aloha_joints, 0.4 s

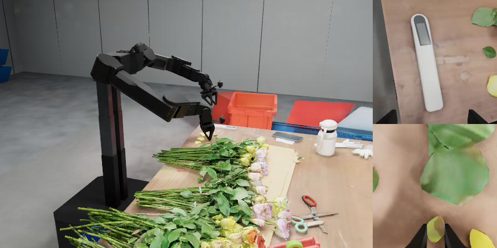R joints -62 -1 94 -70 -75 -43 63, 465 84 15, 16 7 -98, 50 -87 2, 15. L joints 37 -69 -51 112 83 27 -50, 418 323 147, 46 -24 -85, -18 -97 17, 59. Camera 973 -1739 788, -31 89 -34, 94 33 0
[0.644, -1.201, -0.886, 1.962, 1.449, 0.465, -0.880, 0.59, -1.083, -0.010, 1.646, -1.221, -1.316, -0.754, 1.102, 0.15]

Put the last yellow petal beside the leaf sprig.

[0.644, -1.201, -0.886, 1.962, 1.449, 0.465, -0.880, 0.60, -1.076, -0.014, 1.637, -1.217, -1.319, -0.757, 1.101, 0.12]
